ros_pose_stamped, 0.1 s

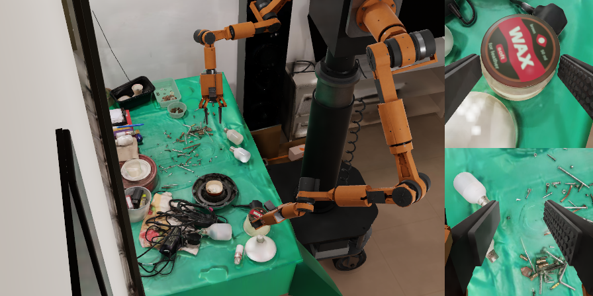R 432 -113 155, 3 44 -90, 100 -9 -1, 44. L 342 329 62, 25 -55 -80, -91 -42 1, 71. Base. Camera 703 1500 1616, -13 -70 -70, -98 19 0
right_pose: {position: {x: 0.4325, y: -0.1130, z: 0.1546}, orientation: {x: -0.721, y: -0.655, z: -0.164, w: 0.155}}
right_gripper: {position: 0.0441}
left_pose: {position: {x: 0.3420, y: 0.3293, z: 0.0621}, orientation: {x: 0.799, y: -0.511, z: 0.265, w: 0.174}}
left_gripper: {position: 0.0708}
base: {forward: 0.0000, left: 0.0000, turn_left: 0.000}

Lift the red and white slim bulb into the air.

right_pose: {position: {x: 0.4324, y: -0.1129, z: 0.1544}, orientation: {x: -0.721, y: -0.655, z: -0.164, w: 0.155}}
left_pose: {position: {x: 0.3418, y: 0.3290, z: 0.0623}, orientation: {x: 0.799, y: -0.511, z: 0.265, w: 0.174}}
left_gripper: {position: 0.0726}
base: {forward: 0.0000, left: 0.0000, turn_left: 0.001}
